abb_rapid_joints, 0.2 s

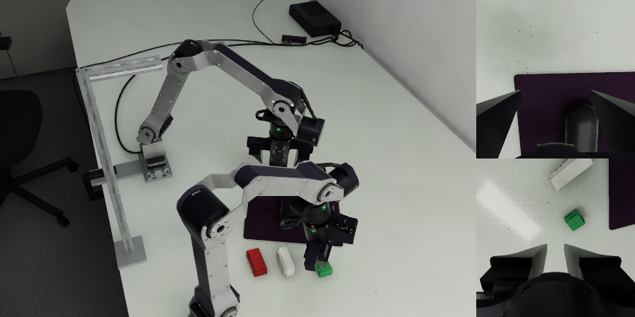R joints 18 88 54 -47 10 58, 277 -230 107, 20 -12 -97, 64 77 4, 23. L joints -41 116 88 -67 -15 75, 304 94 99, 10 24 -97, 90 -44 -2, 83. Camera -88 -726 955, 24 69 -68, 95 -32 0
T_ROB_R: MoveAbsJ [18.2,87.6,53.7,-47.0,10.0,58.1], vmax, fine, tool0;
T_ROB_R: g_MoveTo 23.4;
T_ROB_L: MoveAbsJ [-40.5,115.7,88.3,-67.0,-14.5,75.4], vmax, fine, tool0;
T_ROB_L: g_MoveTo 83.2;

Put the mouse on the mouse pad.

T_ROB_R: g_MoveTo 23.7;
T_ROB_L: MoveAbsJ [-39.2,113.7,86.3,-66.0,-14.6,76.2], vmax, fine, tool0;
T_ROB_L: g_MoveTo 84.5;
